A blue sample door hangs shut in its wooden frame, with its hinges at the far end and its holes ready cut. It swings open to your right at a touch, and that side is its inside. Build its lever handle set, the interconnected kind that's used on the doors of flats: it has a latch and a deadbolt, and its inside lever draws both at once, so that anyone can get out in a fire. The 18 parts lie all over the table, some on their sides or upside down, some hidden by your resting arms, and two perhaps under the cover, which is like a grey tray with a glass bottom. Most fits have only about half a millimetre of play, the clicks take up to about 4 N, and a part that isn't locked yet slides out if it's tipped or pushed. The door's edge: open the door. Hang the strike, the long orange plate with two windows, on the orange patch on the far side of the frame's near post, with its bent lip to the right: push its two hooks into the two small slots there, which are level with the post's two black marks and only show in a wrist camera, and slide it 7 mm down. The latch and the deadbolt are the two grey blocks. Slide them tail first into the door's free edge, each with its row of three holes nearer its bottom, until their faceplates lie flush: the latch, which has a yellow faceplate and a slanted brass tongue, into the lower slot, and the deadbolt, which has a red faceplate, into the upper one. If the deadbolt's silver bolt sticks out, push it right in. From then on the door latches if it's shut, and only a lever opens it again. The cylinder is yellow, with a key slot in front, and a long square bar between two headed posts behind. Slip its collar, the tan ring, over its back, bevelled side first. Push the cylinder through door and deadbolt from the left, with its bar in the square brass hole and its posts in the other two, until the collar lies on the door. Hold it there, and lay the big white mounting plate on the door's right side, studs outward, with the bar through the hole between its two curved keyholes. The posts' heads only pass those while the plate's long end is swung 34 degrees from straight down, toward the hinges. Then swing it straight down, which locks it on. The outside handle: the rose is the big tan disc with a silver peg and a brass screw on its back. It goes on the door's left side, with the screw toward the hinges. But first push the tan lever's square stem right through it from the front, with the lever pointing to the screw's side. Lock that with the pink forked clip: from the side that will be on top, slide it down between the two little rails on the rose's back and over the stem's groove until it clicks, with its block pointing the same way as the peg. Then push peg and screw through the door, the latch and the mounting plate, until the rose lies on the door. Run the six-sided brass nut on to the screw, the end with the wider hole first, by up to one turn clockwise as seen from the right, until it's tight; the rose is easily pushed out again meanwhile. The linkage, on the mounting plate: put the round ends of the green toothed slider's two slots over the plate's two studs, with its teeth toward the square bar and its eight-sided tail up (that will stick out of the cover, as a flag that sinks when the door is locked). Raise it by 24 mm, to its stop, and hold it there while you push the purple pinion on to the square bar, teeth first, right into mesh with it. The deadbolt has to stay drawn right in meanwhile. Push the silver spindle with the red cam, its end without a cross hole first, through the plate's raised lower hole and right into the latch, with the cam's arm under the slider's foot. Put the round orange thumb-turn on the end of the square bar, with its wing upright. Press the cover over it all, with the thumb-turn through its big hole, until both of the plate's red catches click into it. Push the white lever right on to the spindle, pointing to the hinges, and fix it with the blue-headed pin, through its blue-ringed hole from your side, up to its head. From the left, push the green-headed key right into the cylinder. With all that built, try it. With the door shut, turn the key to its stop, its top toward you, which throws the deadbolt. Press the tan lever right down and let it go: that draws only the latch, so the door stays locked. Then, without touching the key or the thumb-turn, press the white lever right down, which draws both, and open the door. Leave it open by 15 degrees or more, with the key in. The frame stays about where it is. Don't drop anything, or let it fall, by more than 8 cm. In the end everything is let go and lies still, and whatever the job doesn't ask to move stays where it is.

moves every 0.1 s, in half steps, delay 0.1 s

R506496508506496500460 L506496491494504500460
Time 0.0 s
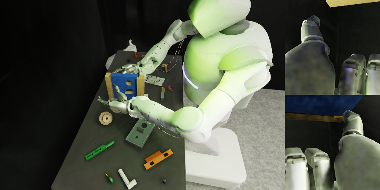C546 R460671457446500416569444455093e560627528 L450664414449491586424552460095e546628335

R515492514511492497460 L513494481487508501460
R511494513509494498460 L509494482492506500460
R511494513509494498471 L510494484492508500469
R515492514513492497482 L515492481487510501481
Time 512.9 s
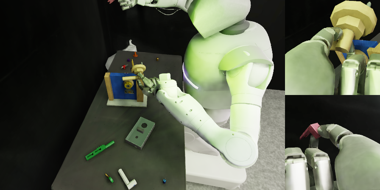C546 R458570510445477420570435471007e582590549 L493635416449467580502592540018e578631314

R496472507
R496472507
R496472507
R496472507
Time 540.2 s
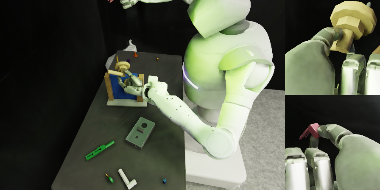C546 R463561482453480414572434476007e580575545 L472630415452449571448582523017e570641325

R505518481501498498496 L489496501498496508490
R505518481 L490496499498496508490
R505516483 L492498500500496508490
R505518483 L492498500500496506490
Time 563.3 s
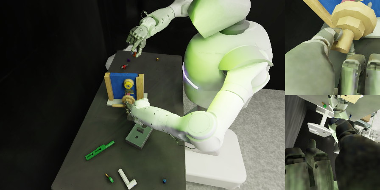C546 R487625448459570442543571556044e568591543 L475687411467511594514599493017e551621324

R496520491527492522500
R494522490527492522500
R492522490528494520500 Le491486502
R488522491526494517500 Le489484501
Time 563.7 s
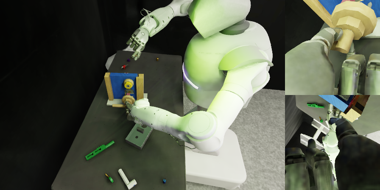C546 R486630447450574455529563572044e565589541 L475687410467511594514599493017e550621324

R486522490527492515500
R489516493520494511500
R489514495516496508500
R483518495520496510500
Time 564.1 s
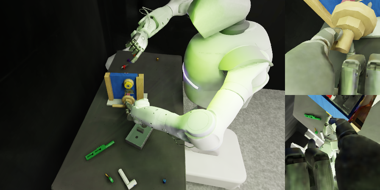C546 R483634445444575466519552583044e561587538 L475687410467511594514599493017e549619325

R481518493520496510500
R481518493519496507500
R479516494519496505500 Le491488502
R479516494517496505500e475470471 Le491486502
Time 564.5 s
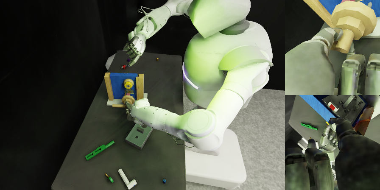C546 R479637444440576475514541590044e557585534 L475687410467511594514599493017e549618325

R479516494517496505500e475466469
R479512494515498504500
R481514495516498502500
R483514495514496502500
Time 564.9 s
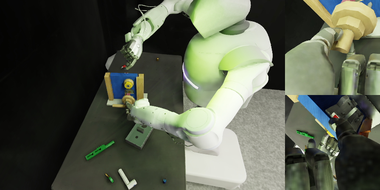C546 R474641444438577484511529595044e552580529 L475687410467511594514599493017e548617325

R485512496512496503500e482466466
R486512496512498503500e484460465
R489504495510500503500
R490508497508500500500 Le493488502
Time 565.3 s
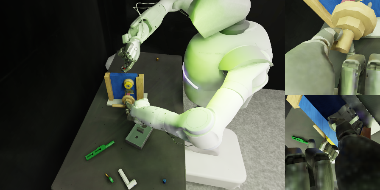C546 R471643443437577490509521597044e549575523 L475687410467511594514599493017e548617325

R488508497508498502500 Le491486504
R490508497506498502500e489472470
R492508498506498500500e492468469
R491502496506498502500
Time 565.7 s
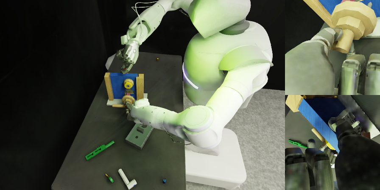C546 R469645443436577493509516598044e547573519 L475687410467511594514599493017e547615325

R493506496506498502500
R494506498506500502500
R496506499e496478476
R494504498502500501500e496476474
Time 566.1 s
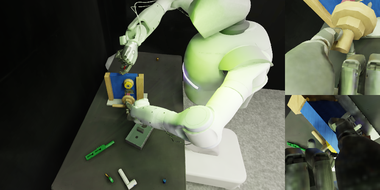C546 R467646442435576496508512599044e545571516 L475687410467511594514599493017e547615325

R495502497
R496506499502498501500
R496506499 Le493490502
R496506499 Le493488502
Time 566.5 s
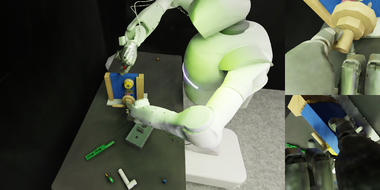C546 R466647442435576497507510599044e544568512 L475687410467511594514599493017e547615325

R496506499e495488480
R496506499502500501500e496484476
R495502497
R495504497
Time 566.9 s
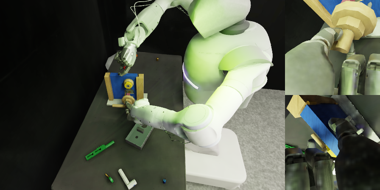C546 R465648442435576497507509599044e544566509 L475687410467511594514599493017e546614326

R497504497
hold
Re500494492
Re500494492
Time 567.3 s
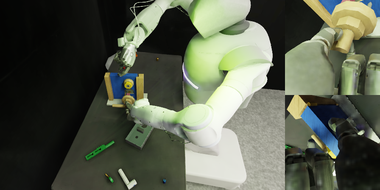C546 R465649442435576498507509599044e543567508 L475687410467511594514599493017e546614326

hold
hold
hold
R496504499
R492508500
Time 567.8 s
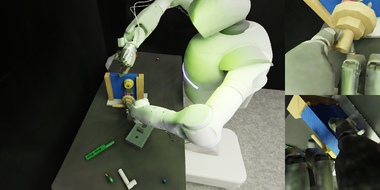C546 R465649442435576498507509599044e543566507 L475687410467511594514599493017e546614326

R492512498
R494512498
R494510498
R494508500e494496482
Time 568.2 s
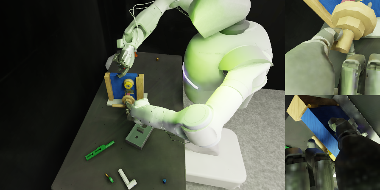C546 R463650442435576497507509599044e542567506 L475687410467511594514599493017e546614326

R496506499e496492482
R497504497
R496506499
R496506499
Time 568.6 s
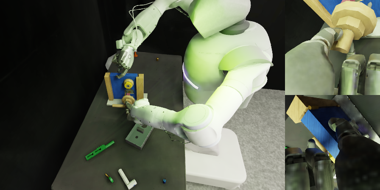C546 R462652442435576497507509599044e541567504 L475687410467511594514599493017e546614326

R496506499
R496508499
R496508499
R496506499
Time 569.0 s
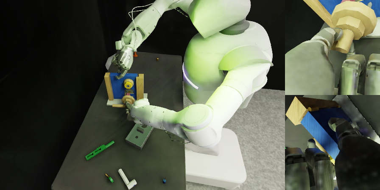C546 R461653442435576497507509599044e540568503 L475687410467511594514599493017e546614326

R496506501e495498486
R496506501e496498484
R494504498
R496504499
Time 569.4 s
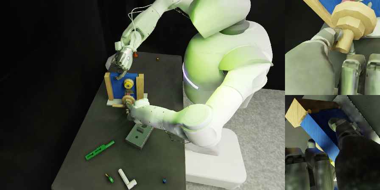C546 R460654442435576497507509599044e540568501 L475687410467511594514599493017e546614326

R501504498501500498460
R501502498501500498460
R500502500500500500477
R500500500500500500477
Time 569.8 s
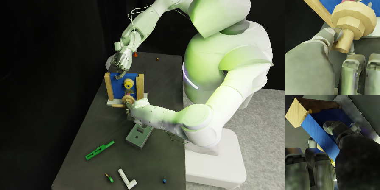C546 R459655441435576497507509599026e539568501 L475687410467511594514599493017e546614326

R500500500502500501477
hold
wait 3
L500500506499500498490
L501500511
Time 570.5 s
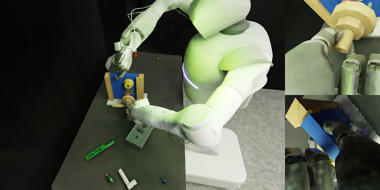C546 R459655441435576498507509599026e539568500 L475687410467511594514599493017e546614326

L501498511
L500498508
L500500506
L501500504
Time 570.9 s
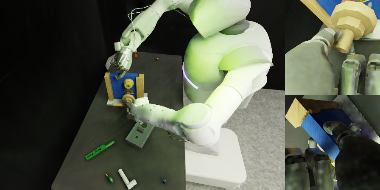C546 R459655441435576498507509599026e539568500 L475687413467512594515599493017e545614327

L500500506
L500500508
L500500508
L500502506
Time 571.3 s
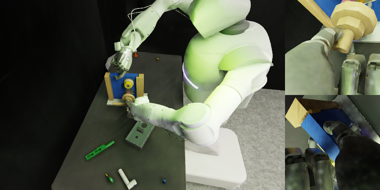C546 R459655441435576498507509599026e539568500 L475687414467512594515599493017e545614327

L501502504
L501500504
L500500506
L500502506
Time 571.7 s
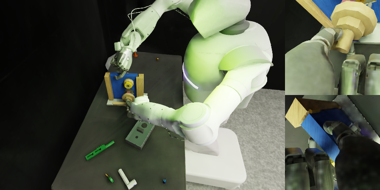C546 R459655441435576498507509599026e539568500 L475687415467512594515599493017e544614328

L500502506
L501500504e493492504
Le495492505
hold
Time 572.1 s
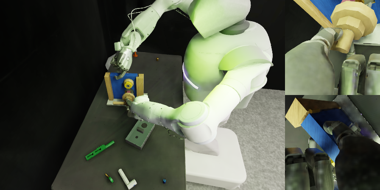C546 R459655441435576498507509599026e539568500 L475687416467512594515599493017e544614328

hold
hold
L500500506
L501500511
L501502511
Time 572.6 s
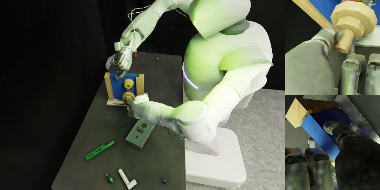C546 R459655441435576498507509599026e539568500 L475687417467512594515599493017e543613329

L502502509
L501500504
L501500504
L500502506
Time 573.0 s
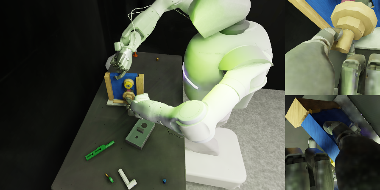C546 R459655441435576498507509599026e539568500 L475687418467512594515599493017e543614330

L500502506
L501500504
L500500506
L500500506
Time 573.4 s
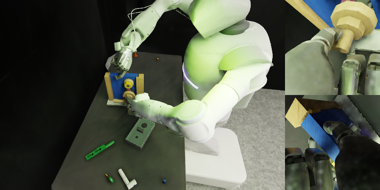C546 R459655441435576498507509599026e539568500 L475687420467512594515599493017e542614330

L500502506
L501502504
L500500506
L500500506
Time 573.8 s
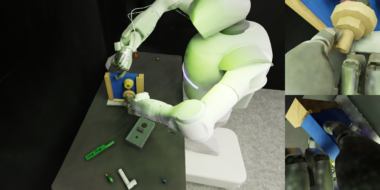C546 R459655441435576498507509599026e539568500 L476687421467512594515599493017e542614331

L500500506
L499502504
hold
hold
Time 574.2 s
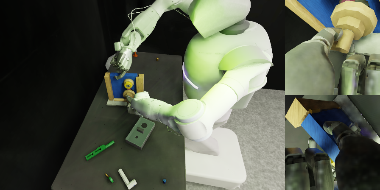C546 R459655441435576498507509599026e539568500 L476687422467512594515599493017e542615332

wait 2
L501500504
L500498506
L500500506
L501500504
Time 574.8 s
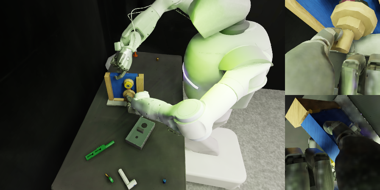C546 R459655441435576498507509599026e539568500 L476687423467512594515599493017e541615332

L500500506
L500500506
L500500506
L500500506
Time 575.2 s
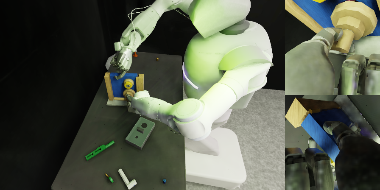C546 R459655441435576498507509599026e539568500 L476687424467512594515599493017e541615333

L500500506
L500500506
L500500506
L500500506
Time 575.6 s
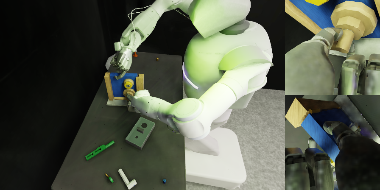C546 R459655441435576498507509599026e539568500 L476687426467512594515599493017e541615333

L500500506
hold
hold
hold
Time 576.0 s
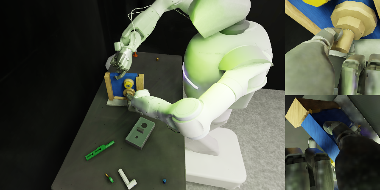C546 R459655442435576498507508599026e539568500 L476687426467512594515599493017e540615334

hold
hold
hold
L501500504
L501500504
L501500504
L501500504
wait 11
R500500500498500499521
R500500500498500499521
R501500498500500500518
hold
hold
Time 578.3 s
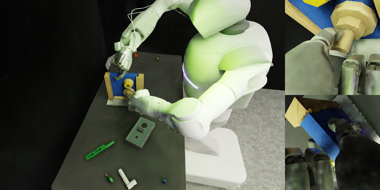C546 R459655442435576498507509599042e540568501 L476687427467512594515599493017e540615334

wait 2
R508490500
R516482502
R516478502
R516478502
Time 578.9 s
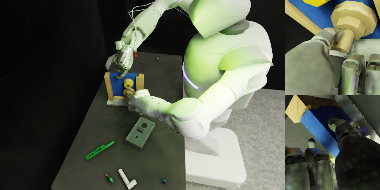C546 R462652441435576498507508599042e541566502 L476687427467512594515599493017e540615334

R516478502
R516478502
R510488501
R502496501
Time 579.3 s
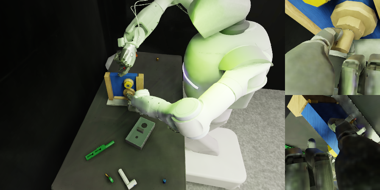C546 R465648442435576498507509599042e543562504 L476687427467512594515599493017e540615334

hold
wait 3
R509494504498502499495
R518486509498502499495
R518482511500504500500
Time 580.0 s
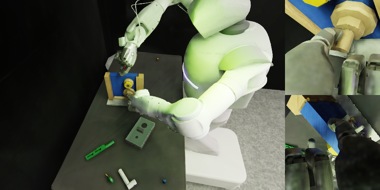C546 R467647442435576498508509599041e544561505 L476687427467512594515599493017e540615334

R511488507
R511496513498504501500
R513500522496506501500
R514500526496508501500
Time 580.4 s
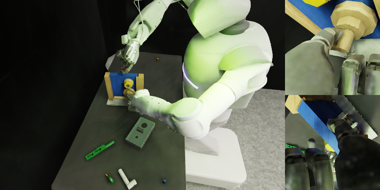C546 R469645444435576499510510599039e547559507 L476687427467512594515599493017e540615334

R514500526498508501500
R514500526498508501500
R514500524496510501500
R510500517498506499500
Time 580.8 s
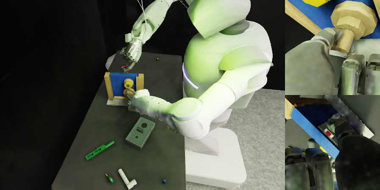C546 R473645450435576501517513598039e551558513 L476687427467512594515599493017e540616334

R508500519498506499500
R513500522498508501500
R514500524496508501500
R514500524496508501500
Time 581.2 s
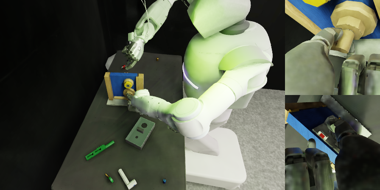C546 R475645454435576503522515596039e554558516 L476687427467512594515599493017e540616334

R514500526498508501500
R514500526498508499500
R514500524496508499500
R511500520496508501500
